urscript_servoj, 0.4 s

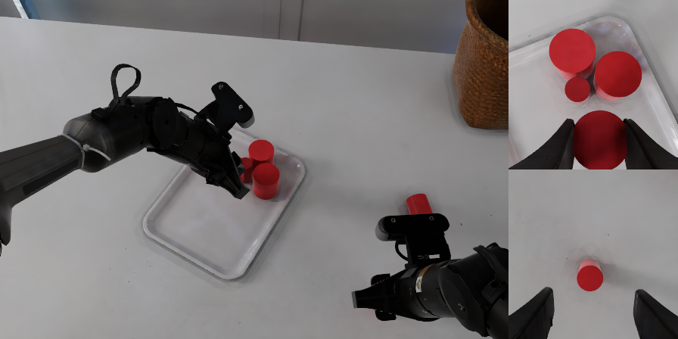R joints 29 74 -35 -4 42 16, 222 -204 97, 25 5 -97, 22 -98 1, 58. L joints -27 109 -73 -26 33 36, 395 56 104, 34 -37 -86, -73 -68 1, 34. Camera 0 -29 730, 53 7 -85, 13 -99 0
servoj([0.4988, 1.2908, -0.6170, -0.0692, 0.7280, 0.2753]) # right
rq_move(108) # right
servoj([-0.4668, 1.9032, -1.2795, -0.4487, 0.5697, 0.6247]) # left
rq_move(168) # left

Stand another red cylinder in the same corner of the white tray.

servoj([0.3527, 1.2523, -0.4461, -0.1166, 0.2976, 0.1650]) # right
rq_move(95) # right
servoj([-0.5287, 1.8584, -1.2804, -0.2018, 0.5543, 0.1704]) # left
rq_move(197) # left
